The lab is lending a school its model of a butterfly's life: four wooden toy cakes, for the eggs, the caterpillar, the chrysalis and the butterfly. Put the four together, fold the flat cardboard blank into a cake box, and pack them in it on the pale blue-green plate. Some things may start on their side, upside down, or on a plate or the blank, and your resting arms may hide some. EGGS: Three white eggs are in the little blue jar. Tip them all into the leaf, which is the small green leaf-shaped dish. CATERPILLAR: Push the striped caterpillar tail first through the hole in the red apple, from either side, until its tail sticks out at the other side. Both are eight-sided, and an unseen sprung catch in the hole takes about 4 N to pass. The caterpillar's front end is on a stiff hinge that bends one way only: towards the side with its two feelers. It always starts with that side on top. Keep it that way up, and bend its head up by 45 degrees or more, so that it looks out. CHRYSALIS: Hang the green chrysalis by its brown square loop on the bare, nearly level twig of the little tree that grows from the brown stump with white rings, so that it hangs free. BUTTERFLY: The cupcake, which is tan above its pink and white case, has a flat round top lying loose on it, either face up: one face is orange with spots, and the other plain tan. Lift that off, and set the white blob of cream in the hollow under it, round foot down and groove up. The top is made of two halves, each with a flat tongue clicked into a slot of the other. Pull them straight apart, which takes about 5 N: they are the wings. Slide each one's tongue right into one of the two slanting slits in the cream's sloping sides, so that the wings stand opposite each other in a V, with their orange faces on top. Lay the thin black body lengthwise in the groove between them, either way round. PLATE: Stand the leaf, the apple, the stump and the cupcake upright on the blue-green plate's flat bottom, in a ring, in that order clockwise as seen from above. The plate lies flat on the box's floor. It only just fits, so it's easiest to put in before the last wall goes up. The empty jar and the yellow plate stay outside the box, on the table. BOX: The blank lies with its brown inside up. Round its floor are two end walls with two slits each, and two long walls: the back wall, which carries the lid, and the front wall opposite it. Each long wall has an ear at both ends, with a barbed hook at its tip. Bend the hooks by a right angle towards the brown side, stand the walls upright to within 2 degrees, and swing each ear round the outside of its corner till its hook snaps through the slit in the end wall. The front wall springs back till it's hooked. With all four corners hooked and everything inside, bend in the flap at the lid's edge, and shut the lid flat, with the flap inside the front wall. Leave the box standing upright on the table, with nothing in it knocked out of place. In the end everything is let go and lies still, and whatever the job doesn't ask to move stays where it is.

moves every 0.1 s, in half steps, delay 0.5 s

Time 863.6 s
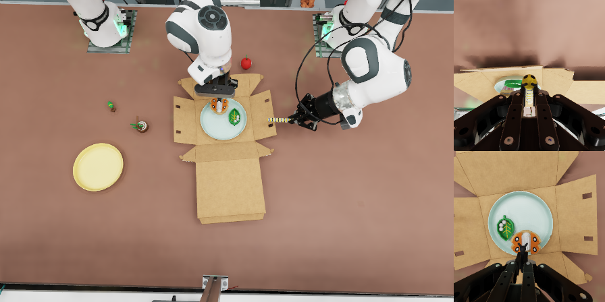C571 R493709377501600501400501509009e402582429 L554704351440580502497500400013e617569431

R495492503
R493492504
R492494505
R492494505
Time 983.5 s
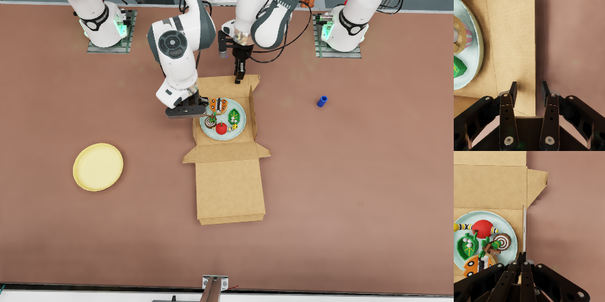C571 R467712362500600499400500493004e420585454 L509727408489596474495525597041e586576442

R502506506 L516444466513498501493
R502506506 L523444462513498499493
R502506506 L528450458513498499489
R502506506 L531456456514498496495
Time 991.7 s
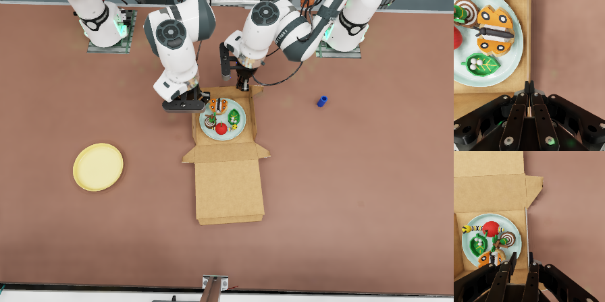C571 R469703364501600500400501507036e417581457 L510712390486599505493494600003e598573434

R491500546498538497510 L499506503
R493500540498536494509 L499506503
R493500540498538494509 L499506503
R497500535498528494500 L499506503
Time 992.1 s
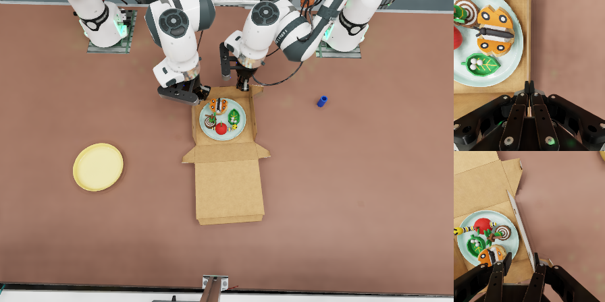C571 R467705373498600501406498533054e416579463 L510712390486599504493495600003e598573434

R498498534498526494509 L499506503
R499498532498524494509 L499506503
R499498532498526494509 L499506503
R499500532498526494500 L499506503
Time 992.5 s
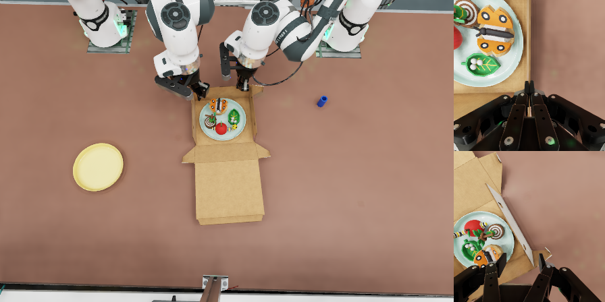C571 R466705378497600501412497548064e415579466 L510712390486599504493495600003e598573434

R499500532497526492500 L499506503
R500500529497522492500e471480507 L499506503
R499498524498516494500 L499506503
R500496519500512493500 L499506503
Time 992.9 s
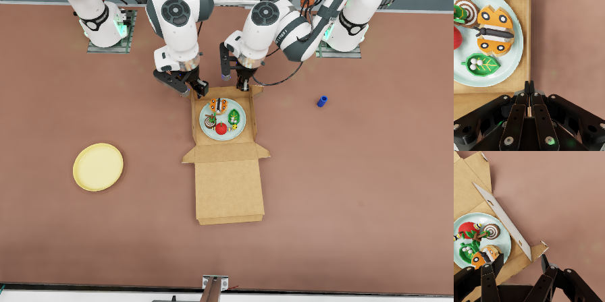C571 R466706381497600501418497556073e414578469 L510712390486599504493495600003e598573434

R500494514500508493500 L499506503
R499494513500508493500 L499506503
R499494513500508493500 L499506503
R499496513500506496500 L499506503
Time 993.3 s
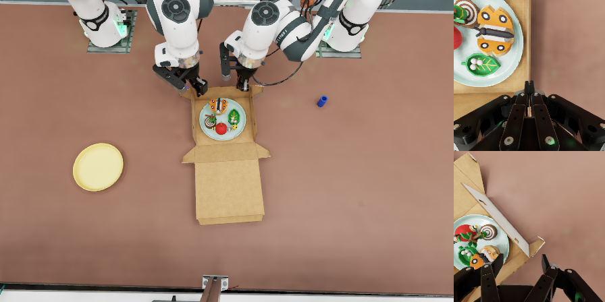C571 R466707384497600500423497563073e414578470 L510712390486599504493495600003e598573434

R500496512 L499506503
R500498507 L499506503
L499506503
R498500494 L499506503
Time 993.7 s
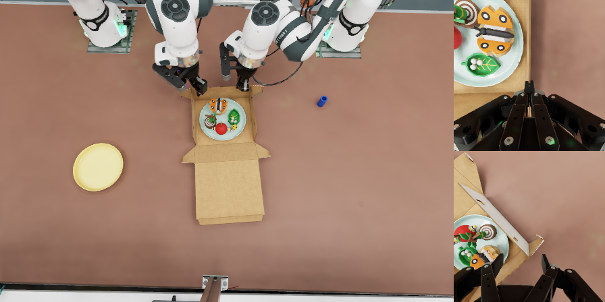C571 R466706384499600500425499566073e412576470 L510712390486599504493495600003e598573434

R497500492 L499506503
R497500492 L499506503
R498500494 L499506503
R498500494 L499506503
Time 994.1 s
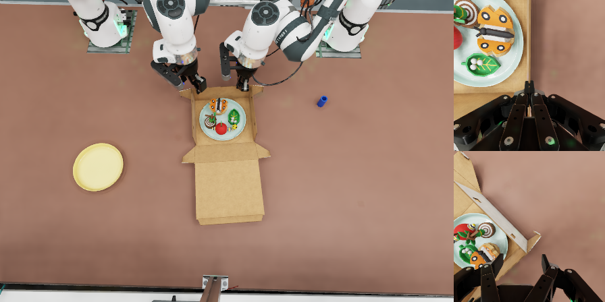C571 R466706386501600501425500567073e410575470 L510712390486599504493495600003e598573434

R498500494 L499506503
R500500496 L499506503
R501500494 L499506503
R501500494 L499506503
R501500494 L499506503
R501500494 L499506503
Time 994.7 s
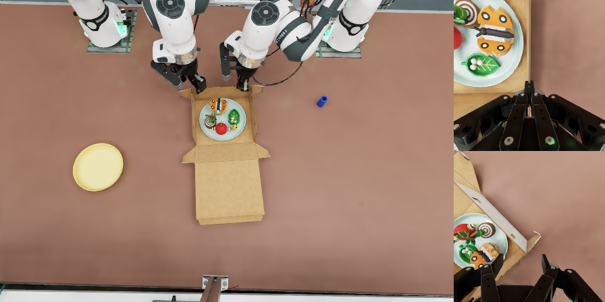C571 R466706386500600500425500566073e410575470 L510712390486599504493495600003e598573434

R500502496 L499506503
R498502497 L499506503
R498502497 L499506503
R498502497 L499506503
L499506503
L499506503
L499506503
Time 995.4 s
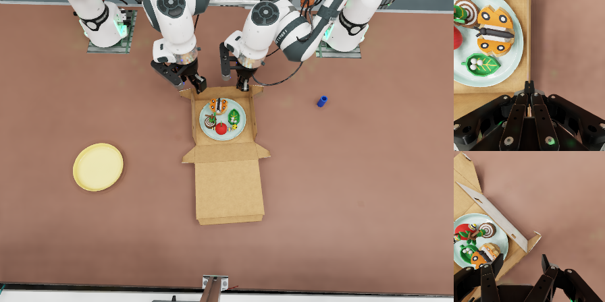C571 R466706386500600500425500566073e410575470 L510712390486599504493495600003e598573434

L499506503
L499506503
L499506503
R500500504 L499506503
R500500504 L499506503
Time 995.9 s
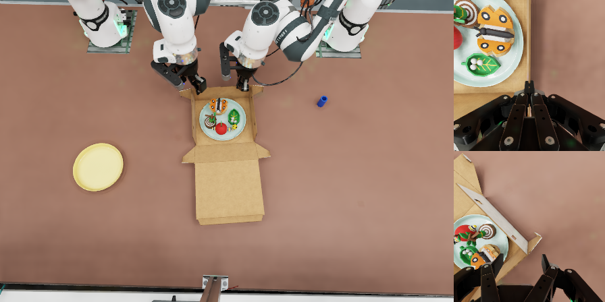C571 R466706385499600499425500566073e411576470 L510712390486599504493495600003e598573434

R502520503 L499506503
R501542502 L499506503
R501558502 L499506503
R503564498 L499506503
R506556494 L499506503
R509538487 L499506503
R511522481497498495500 L499506503
R515510479497498492500 L499506503
R515506476499498491500 L499506503
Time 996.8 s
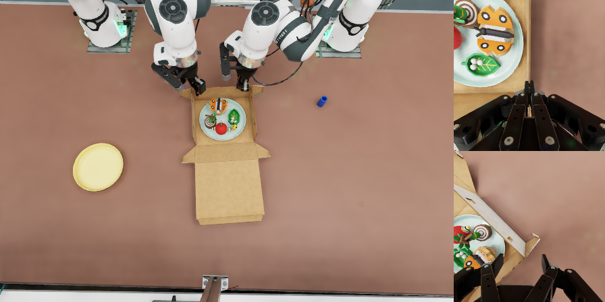C571 R464712386498600501426497567073e414578469 L510712390486599504493495600003e598573434

R513504482500486493500 L499506503
R510504489500476493500 L499506503
R509504496501470494492 L499506503
R507502500501466494492 L499506503
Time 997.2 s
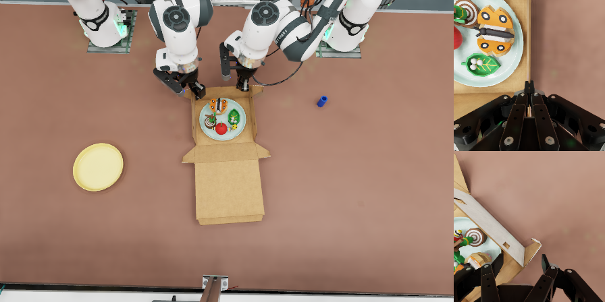C571 R464715384497600500426497568073e417580468 L510712390486599504493495600003e598573434

R508500502501464494484 L499506503
R508498502500462496491 L499506503
R507496500500462496487 L499506503
R509496499500462496494 L499506503
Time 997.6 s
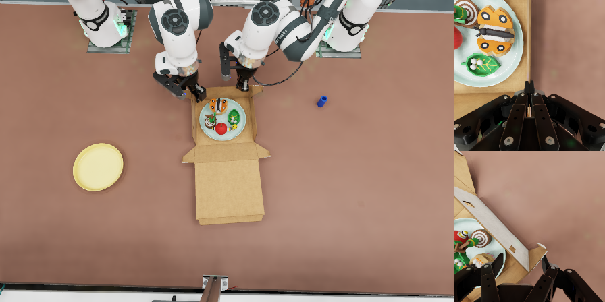C571 R464715382497600500421498562073e417580467 L510712390486599504493495600003e598573434

R509494499500462493490 L499506503
R510492501500462493495e474480474 L499506503
R510490501500460493491 L499506503
R511488502500460493495 L499506503
